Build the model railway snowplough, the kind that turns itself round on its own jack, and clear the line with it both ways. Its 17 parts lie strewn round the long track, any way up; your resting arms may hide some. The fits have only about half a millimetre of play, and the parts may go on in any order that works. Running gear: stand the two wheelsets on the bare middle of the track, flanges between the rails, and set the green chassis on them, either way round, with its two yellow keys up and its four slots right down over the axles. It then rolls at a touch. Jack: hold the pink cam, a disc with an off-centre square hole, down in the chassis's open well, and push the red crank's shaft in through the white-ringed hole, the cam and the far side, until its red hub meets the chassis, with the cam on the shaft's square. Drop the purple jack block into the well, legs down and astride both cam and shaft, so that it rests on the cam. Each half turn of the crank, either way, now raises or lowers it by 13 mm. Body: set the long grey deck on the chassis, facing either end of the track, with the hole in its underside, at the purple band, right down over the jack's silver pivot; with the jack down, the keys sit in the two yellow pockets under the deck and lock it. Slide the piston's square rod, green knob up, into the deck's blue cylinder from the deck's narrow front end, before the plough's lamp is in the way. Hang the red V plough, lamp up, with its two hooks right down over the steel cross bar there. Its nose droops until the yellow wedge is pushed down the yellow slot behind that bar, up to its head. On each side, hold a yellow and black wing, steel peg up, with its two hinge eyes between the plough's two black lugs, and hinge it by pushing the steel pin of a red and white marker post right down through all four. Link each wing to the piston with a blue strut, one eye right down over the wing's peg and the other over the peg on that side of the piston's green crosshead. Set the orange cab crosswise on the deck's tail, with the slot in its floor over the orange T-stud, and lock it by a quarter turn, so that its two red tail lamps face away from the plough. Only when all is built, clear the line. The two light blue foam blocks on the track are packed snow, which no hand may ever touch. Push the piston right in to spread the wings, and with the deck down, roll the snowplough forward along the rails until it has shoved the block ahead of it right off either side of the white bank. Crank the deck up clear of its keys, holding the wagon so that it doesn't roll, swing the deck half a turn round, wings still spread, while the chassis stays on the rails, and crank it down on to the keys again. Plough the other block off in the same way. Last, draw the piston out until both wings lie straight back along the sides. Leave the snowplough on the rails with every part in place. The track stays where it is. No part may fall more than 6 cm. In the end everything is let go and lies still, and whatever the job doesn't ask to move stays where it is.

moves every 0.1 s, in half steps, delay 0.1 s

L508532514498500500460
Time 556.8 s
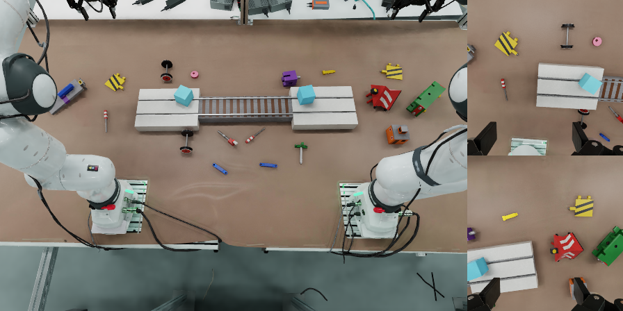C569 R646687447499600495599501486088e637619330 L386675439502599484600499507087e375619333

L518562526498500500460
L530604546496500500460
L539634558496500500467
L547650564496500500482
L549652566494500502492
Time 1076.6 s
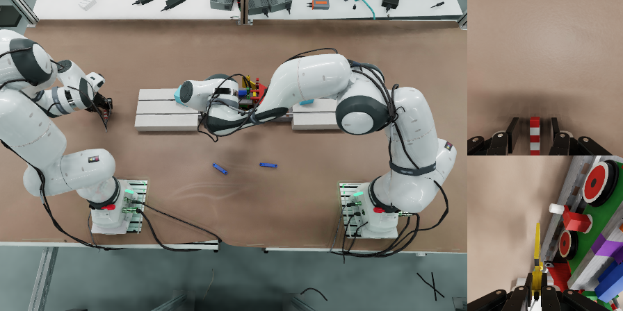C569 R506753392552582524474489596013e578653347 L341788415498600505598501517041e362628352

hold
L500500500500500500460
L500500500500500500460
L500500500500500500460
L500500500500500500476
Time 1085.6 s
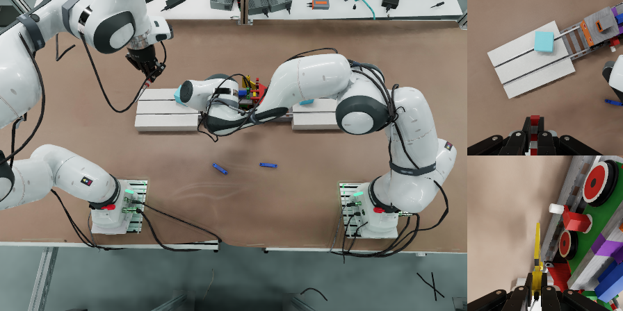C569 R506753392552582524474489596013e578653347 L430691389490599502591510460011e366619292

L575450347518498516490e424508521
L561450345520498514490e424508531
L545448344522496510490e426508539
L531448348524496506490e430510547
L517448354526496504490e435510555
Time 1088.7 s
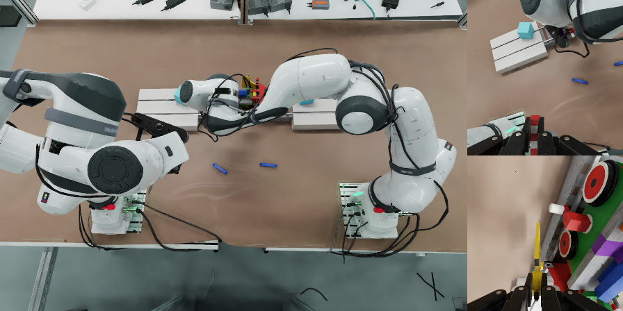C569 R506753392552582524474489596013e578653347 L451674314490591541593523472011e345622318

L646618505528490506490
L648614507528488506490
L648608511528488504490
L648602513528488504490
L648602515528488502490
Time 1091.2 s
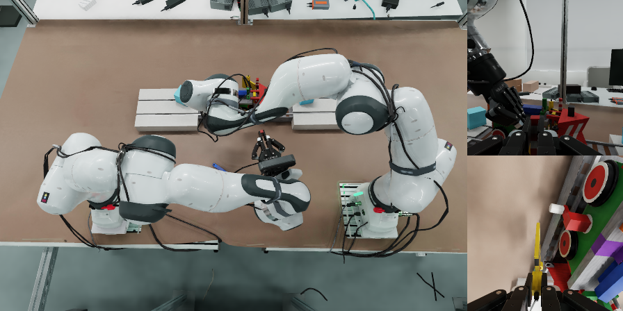C569 R506753392552582524474489596013e578653347 L522735363474500597597500526011e445663296

L500534520494498504490
L500534520494498504490
L498532518494498504490
L498524514496498504490
L498514508
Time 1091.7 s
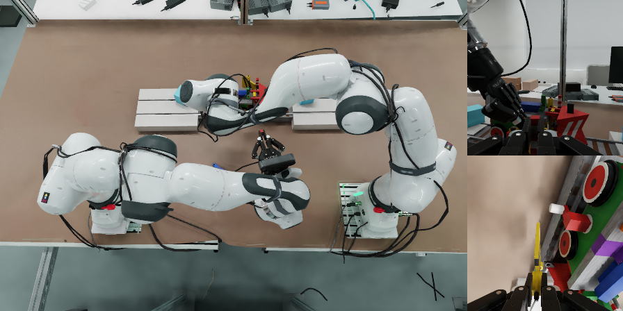C569 R506753392552582524474489596013e578653347 L522738365474501597597500526011e446664297

L498504500
L500498494
L500496492
L498496494
L496498496
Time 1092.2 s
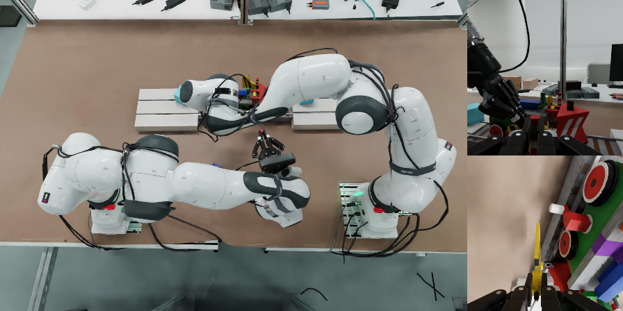C569 R506753392552582524474489596013e578653347 L522739365474502597597501526011e446665298

L494498498
L492498500
L492498500
L492498500
L494498500
L494496500
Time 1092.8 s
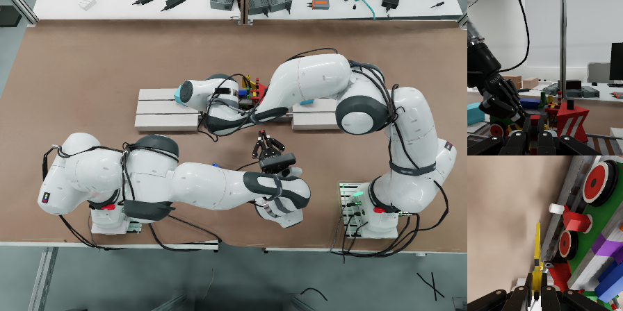C569 R506753392552582524474489596013e578653347 L522739365474502596596502526011e446665298

L494496500
L496496500
L496496500
L496496500
hold
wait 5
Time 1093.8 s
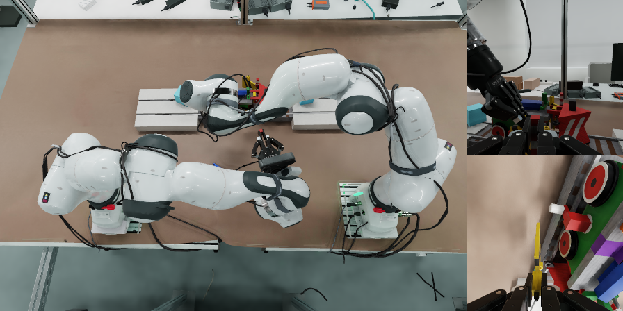C569 R506753392552582524474489596013e578653347 L521739365473502596596502527011e446664298

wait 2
R502500502
R504502504
R506502508
R508502512
R508502514
R510502516
R508502516
R508502516
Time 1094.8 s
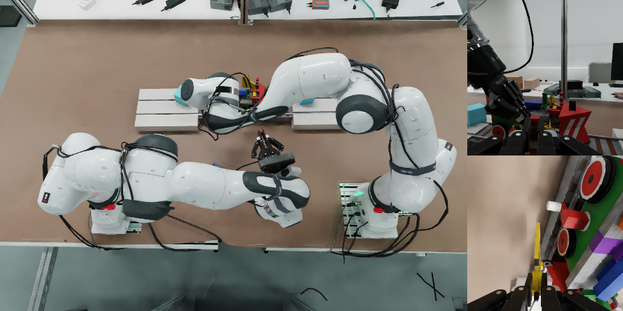C569 R507753393552582523475489596013e579653348 L521739365473502596596502527011e446664298

R506504514
R506506514
R504508512
R504508512
R502510510
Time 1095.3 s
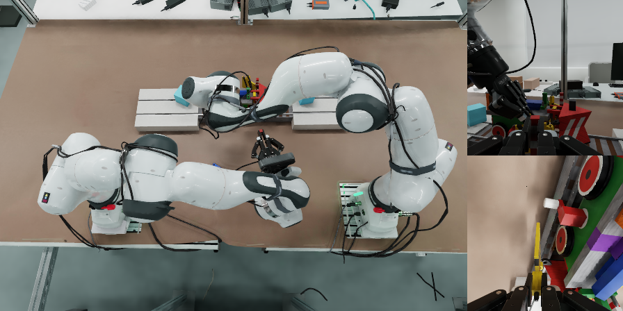C569 R508753395553582523476489596013e579653348 L521739365473502596596502527011e446664298

R502510510
R500510510500494500490
R500508510500494500490
R500506510502494500490
R500506512502494500490
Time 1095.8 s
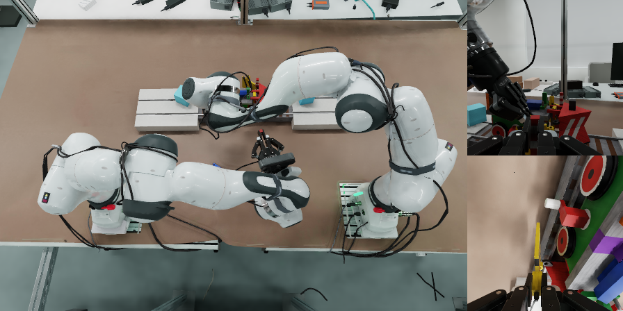C569 R508754394553582522476489596013e579654348 L521739365473502596596502527011e446664298

R500504512502494500490
R500504512502494500490
R500502508
R500502504
hold
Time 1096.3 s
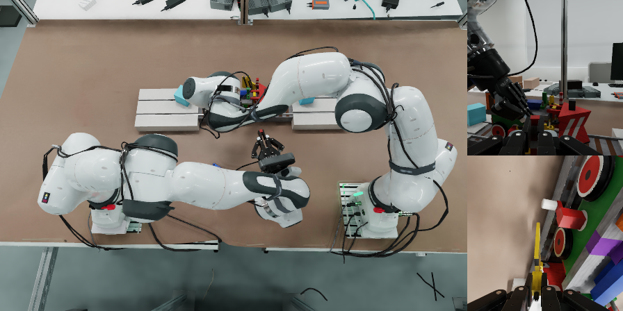C569 R508755396553582523474489596013e579654349 L521739365473502596596502527011e446664298

hold
hold
hold
hold
R502496502
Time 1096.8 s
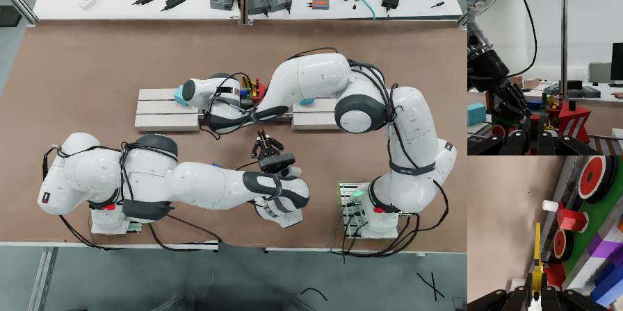C569 R508755396553581525473489596013e579654348 L521739365473502596596502527011e446664298

R502496502
R502498500
R502500500502500500490
R502500500
R504502500
R504502502
R504502504500500502490
R504502504496500504490
R506500506494500504490
R508500506492500504490
R508498506490502506490
R508498502488502506490
R508498498486502506490
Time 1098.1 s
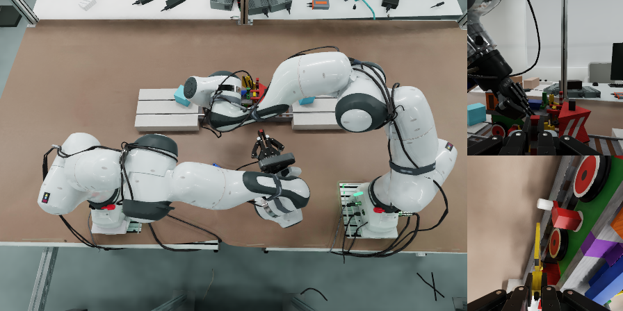C569 R508755398551582525472489595013e579653349 L521739365473502596596502527011e446664298

R508498496486504506490
R508498496486504508490
R510498494484504508490
R510498494484504508490
R510498490484506506490
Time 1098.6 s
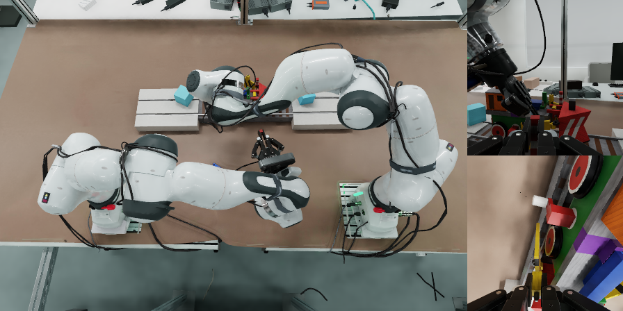C569 R509755401549584522471492595013e581653350 L521739365473502596596502527011e446664298

R508498488484506506490
R506496484486504506490
R502496484486504506490
R502496480488504506490
R502496478488506504490
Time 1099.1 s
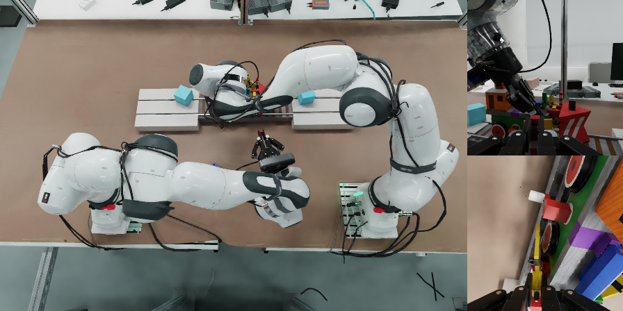C569 R510754403548585519471495596013e582652351 L521739365473502596596502527011e446664298

R502496478490506504490
R502496478490506504490
R502496478490506504490
R502496482492504504490
R502498488494502502490
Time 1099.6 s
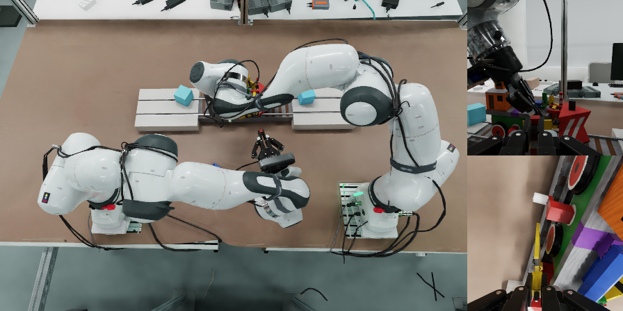C569 R510754401547587516473497596013e583652352 L521739365473502596596502527011e446664298

R502498494
hold
hold
hold
hold
R500500502
R502500504
R502500504
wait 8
L500488526
L500474550
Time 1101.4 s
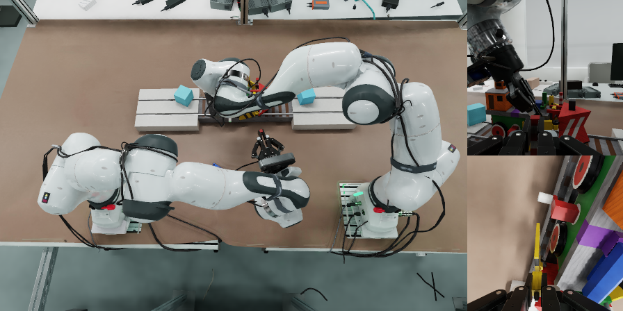C569 R510754400547587514473499596013e584651352 L521739365473502596596502526011e446664298

L499462574502498500490
L495456588
L493452594
L491450594496498504490
L489448592496500504490
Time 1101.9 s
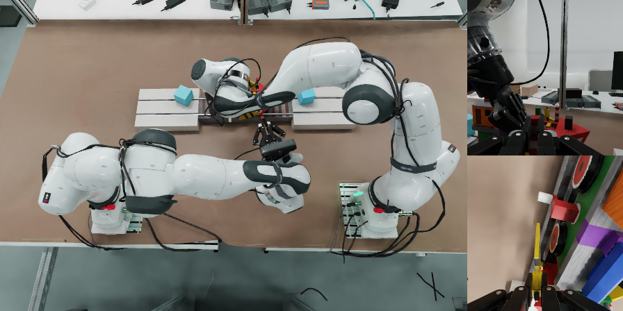C569 R511754400547587514473499596013e584651352 L523732378473498596596499527011e446663301

L485448590496500506490
L483460590496500506490
L483470592496500506490
L483488586494500504490
L485502578494500504490
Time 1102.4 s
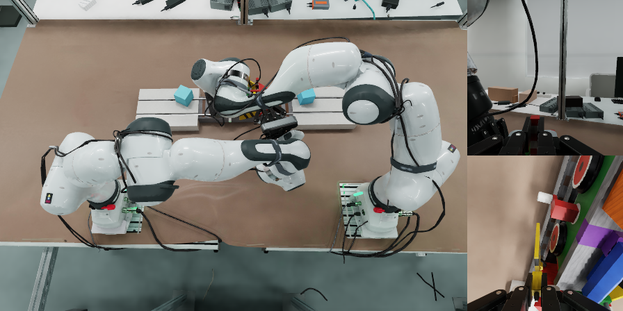C569 R511754400547587514473499596013e584651352 L523724396472497596596499528011e445660307

L486516552494502504490
L490524528494502504490
L492520510496502504490
L492514500
L494510500
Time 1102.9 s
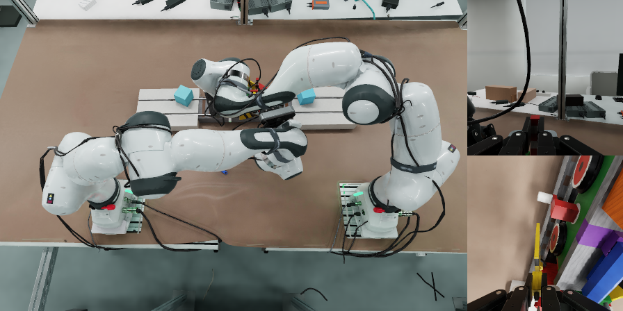C569 R511754400547587514473499596013e584651352 L522726404472498596596500528011e445660311

L494508500
L494508500
L494506500
L494506500
L494504500
L496502500
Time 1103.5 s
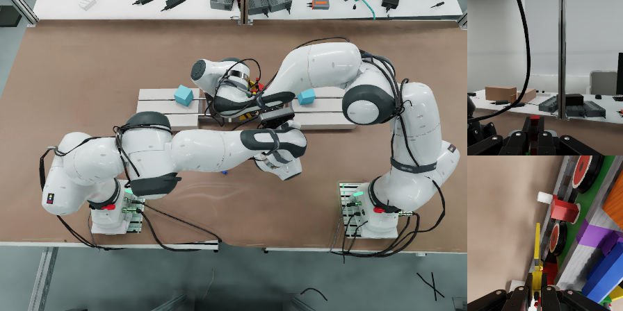C569 R511754400547587514473499596013e584651352 L522727404473498596596501528011e445660311

hold
hold
L496498502
L498496502
L498496500
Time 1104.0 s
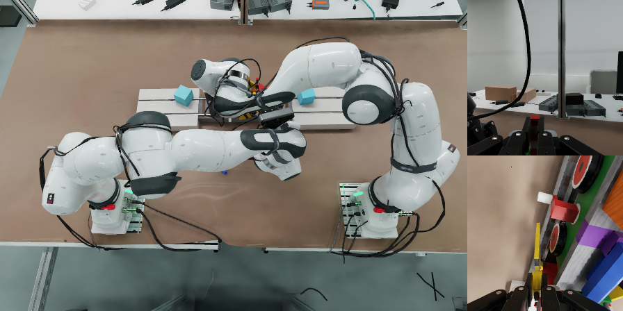C569 R511754400547587514473499596013e584651352 L521728404473498596596502527011e445660311

hold
hold
hold
hold
hold
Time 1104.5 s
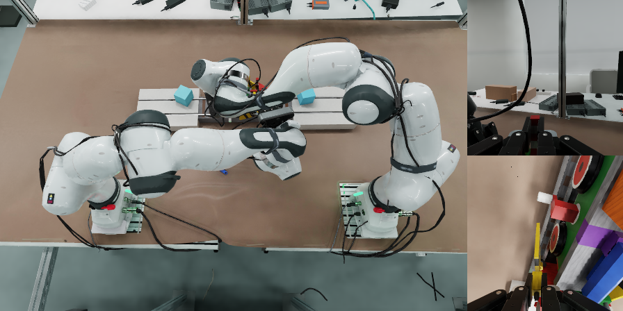C569 R511754400547587514473499596013e584651352 L521727404472499596596501528011e445659312

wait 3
L500508500
L500516502
L500514502
L500512502
L502510502
L502508502
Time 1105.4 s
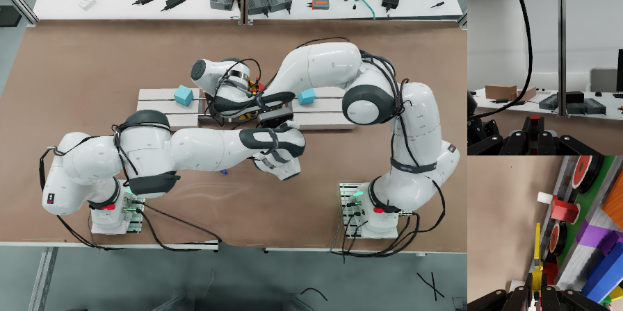C569 R511754400547587514473499596013e584651352 L521728404473500596596502527011e445659312

L502508502
L502508502
L502508502
L504506502
L504502502
L504500500
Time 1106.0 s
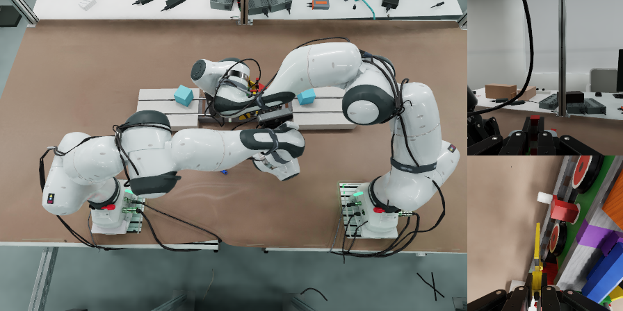C569 R511754400547587514473499596013e584651352 L520729404473499596596502527011e445660312

L506496500
L506496500
L504496500
hold
hold
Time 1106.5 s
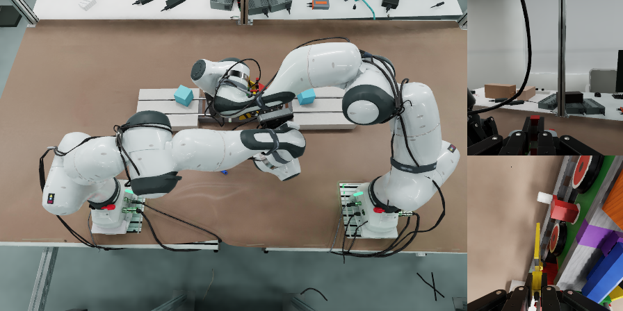C569 R511754400547587514473499596013e584651352 L521729404473499596596501527011e445660312

L496500500
L496502500
hold
hold
hold
L498498498
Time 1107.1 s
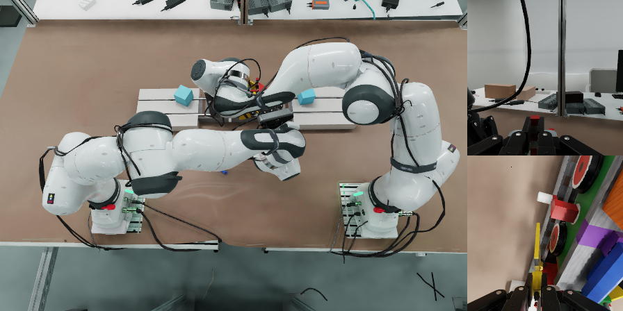C569 R511754400547587514473499596013e584651352 L521730404473499596596501527011e446661312

L498498498
L498498498
L498498498
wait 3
L498500498
L498504498
L498506498
L498508498
L498510498
L498512498
L500514498
L500518498
L500522498
L500522498
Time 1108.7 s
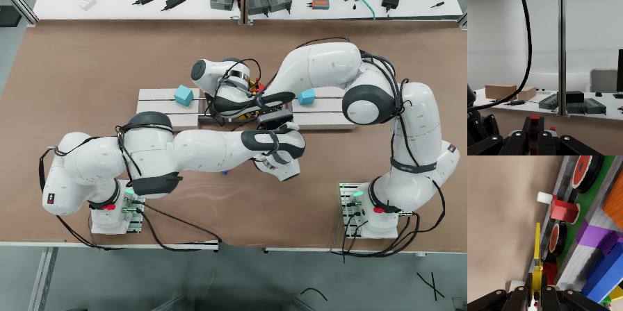C569 R511754400547587514473499596013e584651352 L521731404473499596596502527011e446661312

L500524498
L498526498
L498524500
L498526500
L498528500
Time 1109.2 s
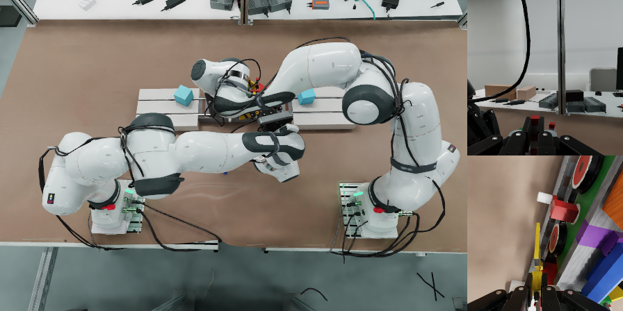C569 R510754400547587514473499596013e584651352 L521733404473498596596503527011e447663312

L496526500
L496528500
L496530500498498494490
L496528500498496494490
L496530500498496494490
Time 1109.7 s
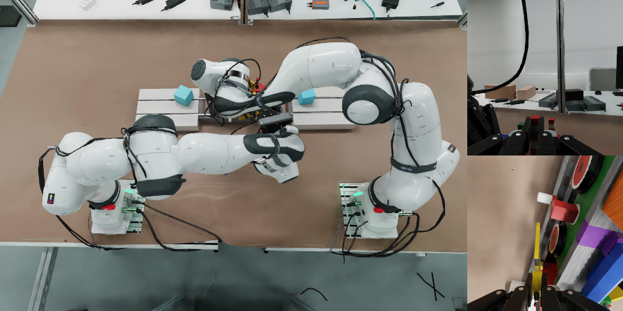C569 R510754400547587514473499596013e584651352 L521736404473498596596504527011e448665312

L496532500498498494490
L496528500498498494490
L496528500498498494490
L496530500496498494490
L496528500496498494490
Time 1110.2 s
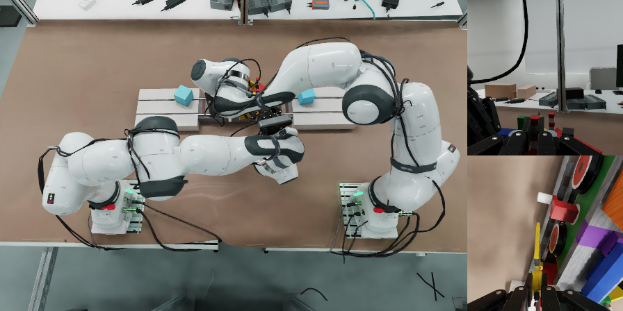C569 R510754400547587514473499596013e584651352 L521739404473497596596504527011e449667312

L496530500496498494490
L496532500496498494490
L496532500496498492490
L496534500496498492490
L496536500496498492490
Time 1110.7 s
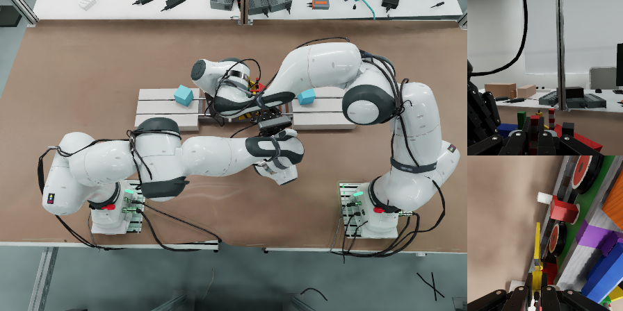C569 R510754400547587514473499596013e584651352 L521741403473497596596504527011e449669311

L496534500496498494490
L496534500496498494490
L496534500496498494490
L496530500496498492490
L496528500496498492490
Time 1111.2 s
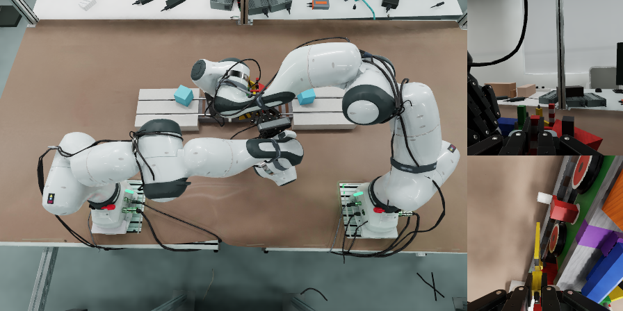C569 R510754400547587514473499596013e584651352 L521744403473497596596504527011e450671311

L496528500496498492490
L496528500494498494490
L496530500494498494490
L496530500494498494490
L496532500494498494490
L496532500494498494490
L496532500494498494490
L496532500494498494490
L496530500494498494490
L496526500496498494490
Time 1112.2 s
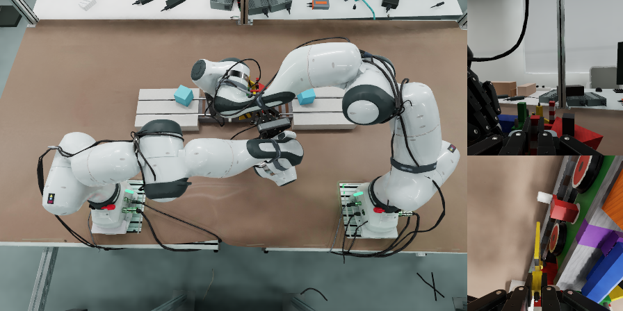C569 R511754400547587514473499596013e584651352 L521745403473497596596503527011e450671312

L498514500
L498508500
hold
hold
hold
R498500500500498502514 L500502500498500500514
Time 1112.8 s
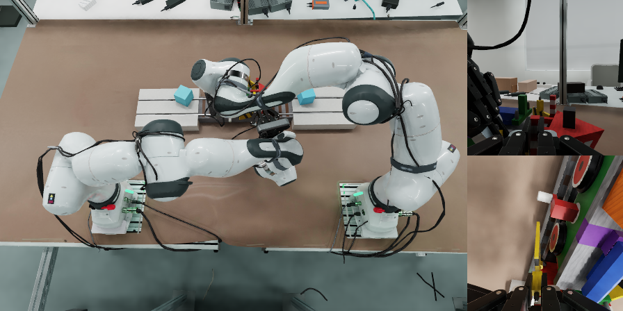C569 R511754400547587514473499596013e584651352 L521748404472499596596502528011e451673312

L500502500498500500509
L500502500500500500509
R498502500500498502493
R498504498500498500488 L500490502
R500504498498498500489 L502488502
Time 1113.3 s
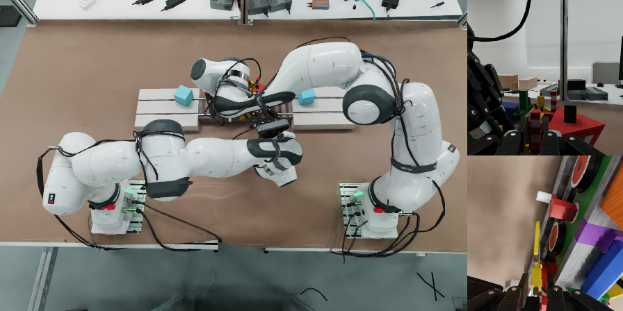C569 R511753400547587514473499596020e584651352 L520750403472501596596502528019e451673312

R500506498 L502488502
R500506498 L502488502
R498504500 L502488502
R498504500 L502488502
L502488502
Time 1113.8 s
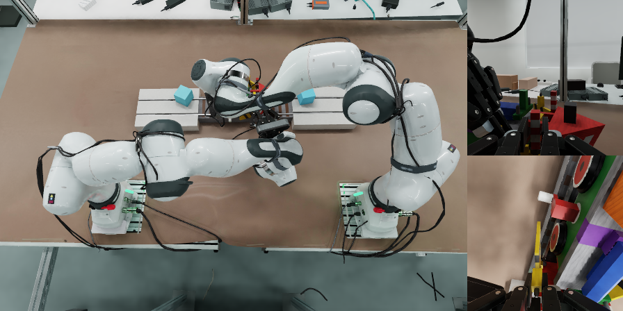C569 R511753400547587514473499596014e584651352 L520749403472501596596501528019e451673312

L502490500
L502492500
L502496498
hold
hold
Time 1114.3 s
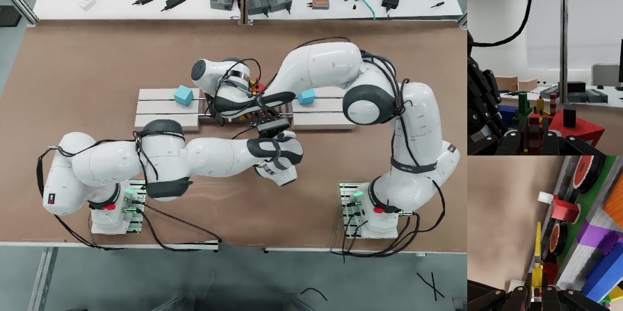C569 R511753400547587514472499596014e584651352 L521748404472499596596501528019e451673312

hold
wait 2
L504500482
L508500464
L512500448
L517502436
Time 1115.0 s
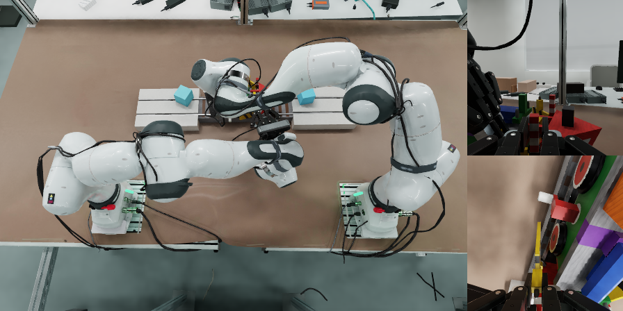C569 R511754400547587514472499596014e584651352 L522747401473498596596501527019e451673311

L521506414
L525512396494496500500
R498498500500498502500 L527516386494494500500
R500498498500496500500 L529518386494494500500
R502498496500488500500 L525518404494494498500
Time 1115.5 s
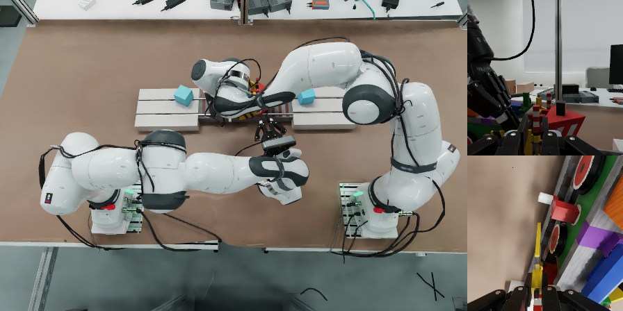C569 R510754400546587514472500596014e584651352 L526746384475497597597501525019e451674304

R504498494502482500500 L521520422494494498500
R508498492502474500500 L510522456494492500500
R514496490504468500500 L502520480494492500500
R520490488504462498500 L498520498494492500500
R526484488506460498500 L494520502492492500500
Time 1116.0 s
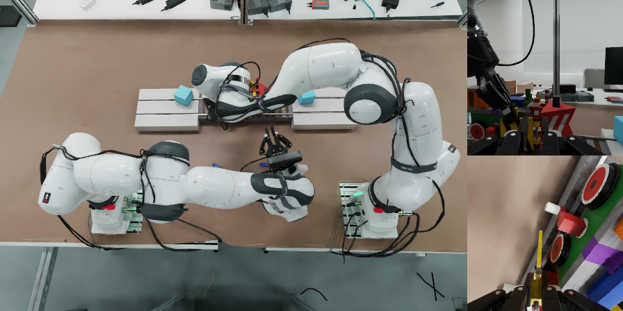C569 R508756399543588518460501592014e585650352 L530746372475496597597501525019e451678299

R530482488506458498500 L494518504492492500500
R530482488506460498500 L494518504492492498500
R530482492506464498500 L496514504494494498500
R530482494506468498500 L498512502
R528482498504476498500 L498510500
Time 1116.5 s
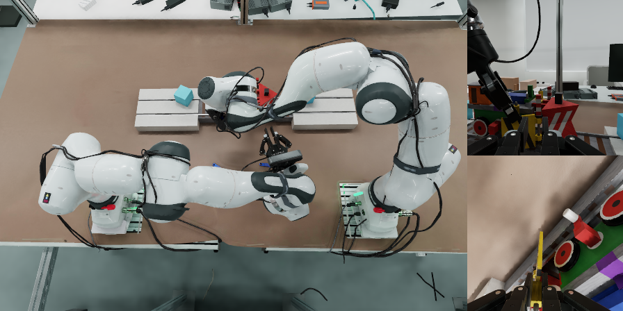C569 R509756396537588528439500580014e589644349 L530747372472499596596501528019e452680300

R526482500504482498500 L500506498
R524484502504488498500
R520484504506492500500
R518486504506496500500
R516486504
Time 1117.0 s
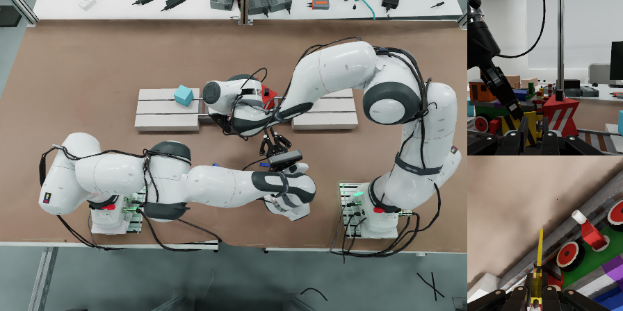C569 R511756395535588532432500574014e591641347 L530748372472500596596501528019e452681300

R516486504
R514486504
R510490504
R506494502
hold
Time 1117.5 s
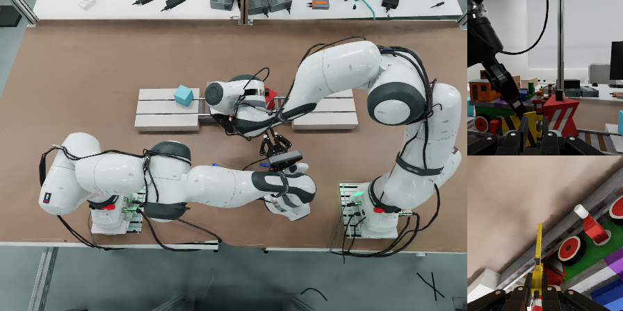C569 R513754396535587534431499573014e593639346 L530748372472500596596501528019e452681300

hold
R498504502
R498504502
R496504502
R496504502
R496502500
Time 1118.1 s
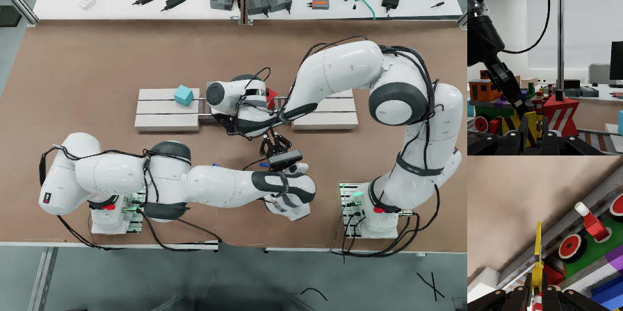C569 R513753396535587534431499573014e593638346 L530748372472500596596501528019e452681300

R496502500
R496502498
R496502498
R496502498
R496502500
R496502500
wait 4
